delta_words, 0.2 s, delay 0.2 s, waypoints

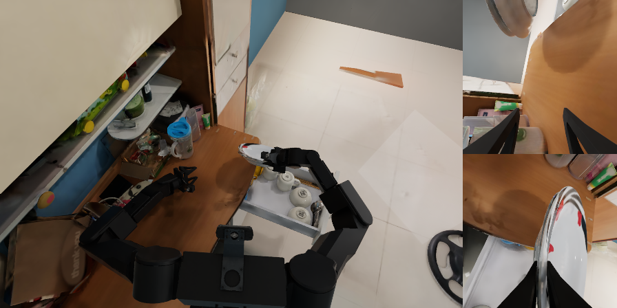R 150 1018 660, -60 72 35, 11 -36 93, 10. L -169 1106 656, 72 33 62, 1 88 -48, 49. Camera 1199, 0 82 57, 100 0 0

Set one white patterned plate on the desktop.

R left 26 up 12 away 11 tipaway 8 ccw 7 tipleft 1 close 10 L left 4 down 3 away 9 tipaway 2 cw 4 tipleft 2 close 5
